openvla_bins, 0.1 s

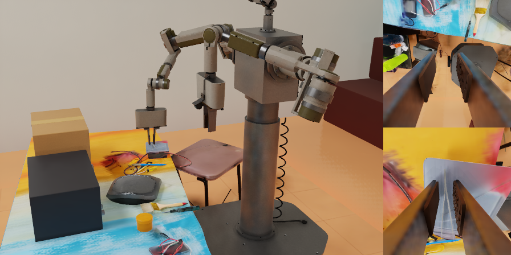R -200 69 2246, -1 94 34, 97 -8 24, 16. L 60 -5 1492, 0 93 36, -36 -34 87, 26. Camera 894, 0 -94 -34

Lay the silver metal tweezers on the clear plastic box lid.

128 128 128 128 128 128 67 128 128 128 128 128 128 80
